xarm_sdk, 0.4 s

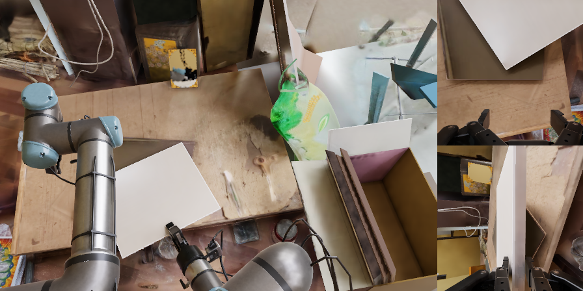R 495 149 90, 86 35 -37, -35 -13 -93, 26. L 714 442 237, 4 17 -99, -97 25 0, 87. Camera 69 74 1231, 52 -9 -85, -17 -99 0
right.set_servo_cartesian([495.1, 149.2, 90.1, -112.0, 0.9, -68.1])
right.set_gripper_position(250)
left.set_servo_cartesian([714.3, 441.8, 236.7, 179.9, 9.9, -104.2])
left.set_gripper_position(848)

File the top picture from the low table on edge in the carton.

right.set_servo_cartesian([533.7, 162.4, 223.5, -126.4, 1.3, -68.4])
right.set_gripper_position(0)
left.set_servo_cartesian([714.2, 442.0, 240.1, 180.2, 10.0, -104.0])
